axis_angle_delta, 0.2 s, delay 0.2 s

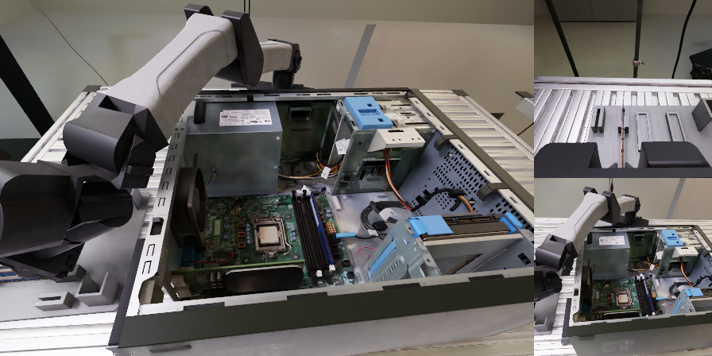R 611 -242 38, 30 -83 -47, -95 -32 -2, 8. Camera 688 82 382, -68 -11 -73, -20 98 5

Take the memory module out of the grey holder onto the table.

position: -0.1 0.0 -1.0; rotation: 0.21 0.96 -0.20 0.3; gripper: 0.8
